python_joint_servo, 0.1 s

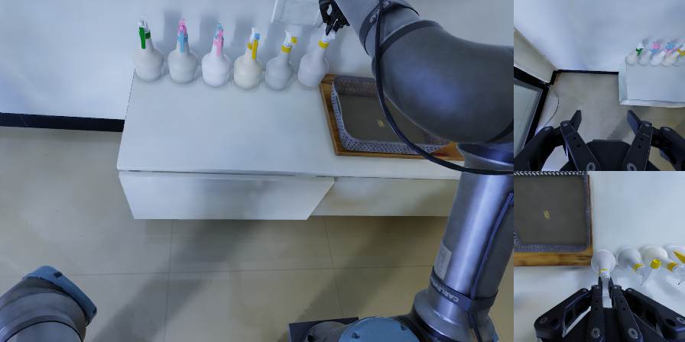R joints -87 -128 -58 -74 88 184, 801 -406 221, 16 0 -99, 3 100 0, 14. L joints -45 -53 -111 -85 72 40, 372 371 418, 48 2 -88, 3 -100 -1, 88. Camera 10 -20 734, 52 -20 -83, -10 -98 17
right.servo_j([-1.524, -2.227, -1.016, -1.286, 1.543, 3.219])
right.gripper.move(0.014)
left.servo_j([-0.780, -0.927, -1.931, -1.478, 1.259, 0.699])
left.gripper.move(0.088)

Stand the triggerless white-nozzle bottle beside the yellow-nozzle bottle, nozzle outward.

right.servo_j([-1.514, -2.231, -1.049, -1.252, 1.541, 3.228])
right.gripper.move(0.000)
